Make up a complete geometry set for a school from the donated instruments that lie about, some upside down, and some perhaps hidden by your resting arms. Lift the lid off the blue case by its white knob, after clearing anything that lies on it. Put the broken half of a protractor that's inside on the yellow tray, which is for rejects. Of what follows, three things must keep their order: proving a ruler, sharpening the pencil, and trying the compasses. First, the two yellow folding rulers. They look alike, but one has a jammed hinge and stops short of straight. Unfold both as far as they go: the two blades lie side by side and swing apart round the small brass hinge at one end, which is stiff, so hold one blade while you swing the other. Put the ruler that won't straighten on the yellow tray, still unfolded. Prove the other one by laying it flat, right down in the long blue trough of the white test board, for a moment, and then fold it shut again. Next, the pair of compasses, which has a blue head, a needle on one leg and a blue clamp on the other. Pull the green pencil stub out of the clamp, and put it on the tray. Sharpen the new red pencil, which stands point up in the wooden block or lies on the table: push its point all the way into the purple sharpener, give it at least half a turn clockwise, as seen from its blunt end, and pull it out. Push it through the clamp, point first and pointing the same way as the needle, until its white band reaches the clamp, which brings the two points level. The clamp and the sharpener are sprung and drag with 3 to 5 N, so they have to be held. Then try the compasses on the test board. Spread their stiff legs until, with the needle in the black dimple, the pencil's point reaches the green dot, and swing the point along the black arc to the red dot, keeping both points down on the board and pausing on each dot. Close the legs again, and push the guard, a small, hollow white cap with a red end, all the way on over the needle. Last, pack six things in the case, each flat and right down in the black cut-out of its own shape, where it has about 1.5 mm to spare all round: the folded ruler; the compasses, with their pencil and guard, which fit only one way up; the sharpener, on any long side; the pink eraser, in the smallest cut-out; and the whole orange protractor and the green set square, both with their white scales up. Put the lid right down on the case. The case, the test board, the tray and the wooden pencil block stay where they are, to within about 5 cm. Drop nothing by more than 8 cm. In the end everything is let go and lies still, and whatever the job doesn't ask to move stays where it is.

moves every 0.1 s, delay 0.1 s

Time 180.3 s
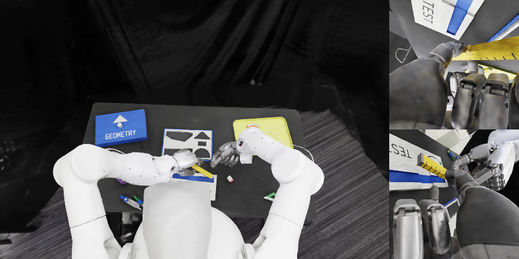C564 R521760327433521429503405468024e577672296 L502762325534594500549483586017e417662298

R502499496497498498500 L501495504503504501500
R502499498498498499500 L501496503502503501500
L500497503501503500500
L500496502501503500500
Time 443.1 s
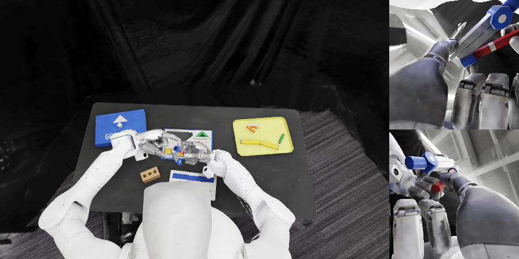C564 R487724330436436457571471436011e573730267 L479711327581512443558497581037e387712267

R496488499
R497491500
R499494500
R499495500
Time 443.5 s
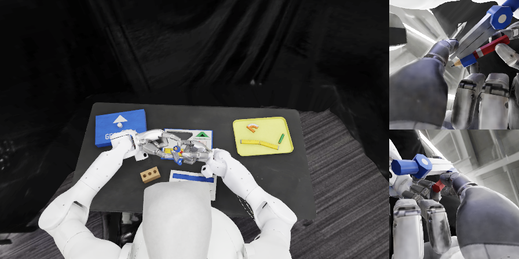C564 R486720330436436457571471436011e574729266 L480710327581512443558497581037e387712267

R499495500
R499497500
hold
hold
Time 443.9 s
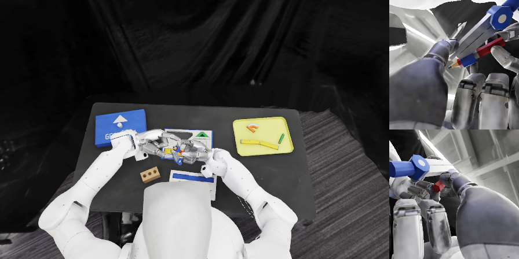C564 R485719330436436457571471436011e575729267 L480710327581512443558497582037e387712267

hold
R500499500501500500515
R500499500501500500515
R500500500500500500511
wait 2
